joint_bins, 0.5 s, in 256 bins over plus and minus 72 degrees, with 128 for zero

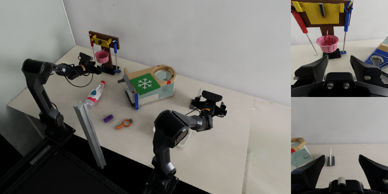R joints -28 85 -36 -51 -35 38, 396 -395 202, 94 -1 -34, -1 -100 0, 99. L joints 16 96 -39 34 -29 -23, 436 307 159, 90 -13 -42, -14 -99 0, 65. Camera -352 -370 993, 60 27 -75, 41 -91 0

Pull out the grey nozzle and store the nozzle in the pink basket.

128 128 128 128 128 128 254 129 129 130 161 118 111 100
